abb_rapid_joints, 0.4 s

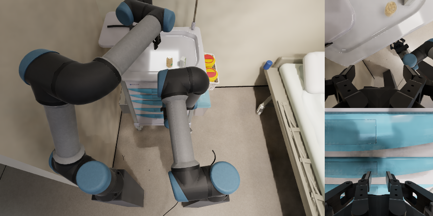R joints -171 -21 96 -39 97 -175, 618 -54 -286, 82 0 -58, 0 -100 0, 28. L joints -207 -65 69 -94 -90 3, 656 63 280, 0 0 -100, -50 -86 0, 85. Camera -123 -28 938, 51 2 -86, 0 -100 -2
T_ROB_R: MoveAbsJ [-171.5,-20.7,95.7,-39.5,96.9,-175.2], vmax, fine, tool0;
T_ROB_R: g_MoveTo 28.0;
T_ROB_L: MoveAbsJ [-207.0,-65.0,69.0,-93.9,-90.3,3.1], vmax, fine, tool0;
T_ROB_L: g_MoveTo 84.6;

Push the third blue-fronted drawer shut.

T_ROB_R: MoveAbsJ [-170.4,-26.9,105.6,-43.4,97.8,-174.5], vmax, fine, tool0;
T_ROB_R: g_MoveTo 84.6;
T_ROB_L: g_MoveTo 85.0;
